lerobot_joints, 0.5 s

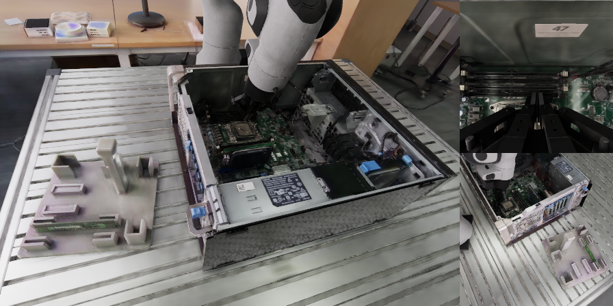R joints -10 -9 47 -171 16 145 128, 187 125 58, -29 -15 -94, -47 88 0, 1. Camera 713 127 466, -67 -4 -74, -19 97 12
{"j1.pos": -9.9, "j2.pos": -8.6, "j3.pos": 47.1, "j4.pos": -171.1, "j5.pos": 15.7, "j6.pos": 145.0, "j7.pos": 128.2, "grip.pos": 2}

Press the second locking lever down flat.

{"j1.pos": -4.1, "j2.pos": -20.3, "j3.pos": 42.9, "j4.pos": -167.9, "j5.pos": 24.0, "j6.pos": 141.0, "j7.pos": 121.8, "grip.pos": 0}
